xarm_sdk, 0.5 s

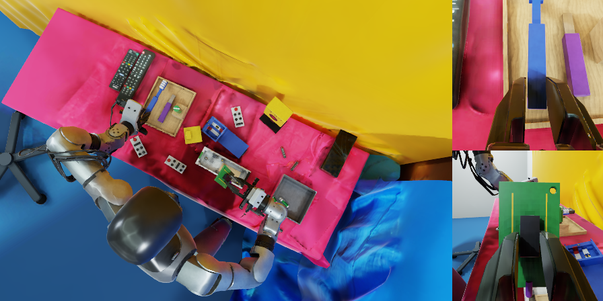R 227 -54 142, -8 99 9, 100 8 -2, 16. L 236 314 45, 73 10 -67, 16 -99 2, 16. Camera 184 -74 1131, 11 8 -99, 62 -78 0
right.set_servo_cartesian([227.0, -53.6, 141.6, -12.1, -85.0, -73.2])
right.set_gripper_position(164)
left.set_servo_cartesian([236.2, 314.4, 45.0, 178.3, -47.8, 10.4])
left.set_gripper_position(164)

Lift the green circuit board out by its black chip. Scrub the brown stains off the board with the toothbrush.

right.set_servo_cartesian([227.0, -53.7, 141.6, -13.0, -84.9, -72.4])
right.set_gripper_position(0)
left.set_servo_cartesian([235.1, 317.4, 38.3, 179.7, -46.5, 12.3])
left.set_gripper_position(0)
